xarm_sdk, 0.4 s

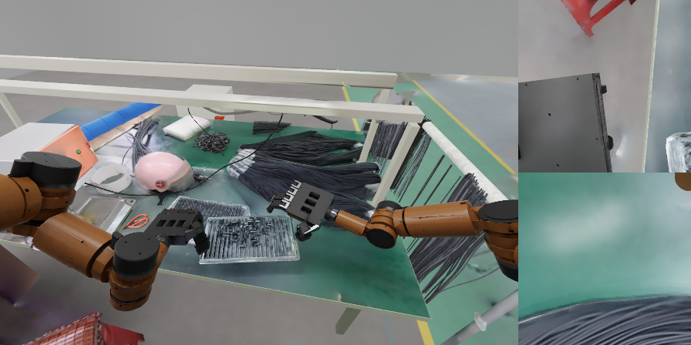R 636 -122 103, 15 3 -99, -93 -34 -15, 111, tips -83 -55 161, -147 -174 146, -124 -197 143, -38 -91 42, -19 -109 35. L 543 208 102, -17 -25 -95, 78 55 -28, 71, tips -94 70 153, -116 142 157, -94 163 152, -37 90 43, -19 109 35. Base. Head 0 39. Camera 95 -1 787, 78 0 -63, 0 -100 0
right.set_servo_cartesian([636.4, -122.3, 103.0, -171.5, -1.2, -70.0])
right.set_gripper_position(630)
right.move_thumb(-83.1, -54.7, 161.3)
right.move_index(-147.3, -174.5, 145.5)
right.move_middle(-123.9, -196.9, 143.1)
right.move_ring(-37.5, -90.6, 41.8)
right.move_little(-18.8, -109.1, 34.9)
left.set_servo_cartesian([543.0, 208.5, 101.9, -163.4, 6.1, 127.2])
left.set_gripper_position(402)
left.move_thumb(-94.4, 69.7, 152.5)
left.move_index(-115.7, 141.9, 156.7)
left.move_middle(-93.7, 162.8, 152.0)
left.move_ring(-36.6, 90.5, 43.4)
left.move_little(-18.5, 109.3, 34.7)
base.move(0.0, 0.0, 0.0)
head.move(0.0, 39.2)

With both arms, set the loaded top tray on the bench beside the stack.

right.set_servo_cartesian([636.4, -122.1, 103.2, -171.5, -1.1, -70.0])
right.set_gripper_position(623)
right.move_thumb(-82.9, -54.8, 161.2)
right.move_index(-147.3, -174.4, 145.5)
right.move_middle(-123.6, -196.6, 143.3)
right.move_ring(-37.6, -90.6, 41.8)
right.move_little(-19.2, -109.3, 34.1)
left.set_servo_cartesian([543.0, 208.5, 101.9, -163.4, 6.1, 127.1])
left.set_gripper_position(397)
left.move_thumb(-94.2, 69.9, 152.4)
left.move_index(-116.2, 142.2, 155.9)
left.move_middle(-93.3, 162.3, 152.0)
left.move_ring(-36.7, 90.5, 43.3)
left.move_little(-18.9, 109.5, 34.0)
base.move(-7.8, -17.6, -0.6)
